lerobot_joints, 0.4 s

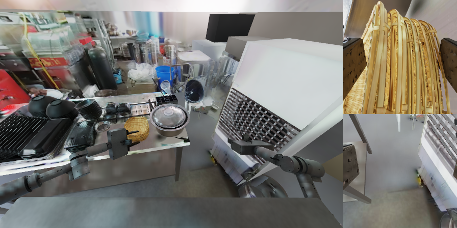R joints 72 -114 -74 -125 16 55 -11, 485 -386 96, 77 1 -64, 1 -100 0, 78. L joints 89 75 -53 -106 1 15 34, 526 210 72, 65 -63 -42, -57 -4 -82, 62. Torso joints 222. Base. Camera 81 0 655, 75 0 -66, 0 -100 1
{"right_j1.pos": 72.0, "right_j2.pos": -113.8, "right_j3.pos": -74.2, "right_j4.pos": -125.4, "right_j5.pos": 16.1, "right_j6.pos": 55.1, "right_j7.pos": -10.9, "right_grip.pos": 100, "left_j1.pos": 89.5, "left_j2.pos": 75.4, "left_j3.pos": -52.7, "left_j4.pos": -106.3, "left_j5.pos": 0.9, "left_j6.pos": 14.6, "left_j7.pos": 34.4, "left_grip.pos": 80, "t1.pos": 221.8, "forward.pos": 0.0, "left.pos": 0.0, "turn_left.pos": 0.0}

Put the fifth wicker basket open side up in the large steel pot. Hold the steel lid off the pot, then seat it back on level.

{"right_j1.pos": 90.5, "right_j2.pos": -118.6, "right_j3.pos": -74.8, "right_j4.pos": -123.2, "right_j5.pos": 1.5, "right_j6.pos": 67.1, "right_j7.pos": -5.3, "right_grip.pos": 100, "left_j1.pos": 99.0, "left_j2.pos": 70.3, "left_j3.pos": -55.2, "left_j4.pos": -113.9, "left_j5.pos": 1.3, "left_j6.pos": 12.1, "left_j7.pos": 34.8, "left_grip.pos": 79, "t1.pos": 221.8, "forward.pos": 0.0, "left.pos": 0.0, "turn_left.pos": 0.0}
